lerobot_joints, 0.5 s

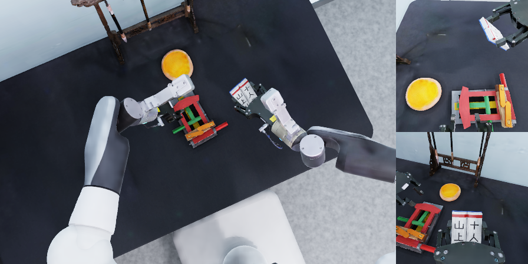R joints 57 60 -90 -109 76 0 -32, 514 -143 137, 83 34 -44, 38 -92 0, 59. L joints -80 20 100 -48 -46 20 -52, 561 52 88, 10 -52 -85, -98 -17 -1, 40. Camera 332 64 1274, 11 -4 -99, -34 -94 0
{"right_j1.pos": 56.8, "right_j2.pos": 59.6, "right_j3.pos": -90.3, "right_j4.pos": -109.4, "right_j5.pos": 76.2, "right_j6.pos": 0.4, "right_j7.pos": -32.2, "right_grip.pos": 85, "left_j1.pos": -79.7, "left_j2.pos": 19.6, "left_j3.pos": 100.3, "left_j4.pos": -47.7, "left_j5.pos": -45.7, "left_j6.pos": 20.1, "left_j7.pos": -52.5, "left_grip.pos": 58}

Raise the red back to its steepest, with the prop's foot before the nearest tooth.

{"right_j1.pos": 49.7, "right_j2.pos": 64.4, "right_j3.pos": -93.4, "right_j4.pos": -113.2, "right_j5.pos": 62.5, "right_j6.pos": -17.1, "right_j7.pos": -35.2, "right_grip.pos": 26, "left_j1.pos": -79.7, "left_j2.pos": 19.6, "left_j3.pos": 100.3, "left_j4.pos": -47.7, "left_j5.pos": -45.7, "left_j6.pos": 20.1, "left_j7.pos": -52.5, "left_grip.pos": 58}
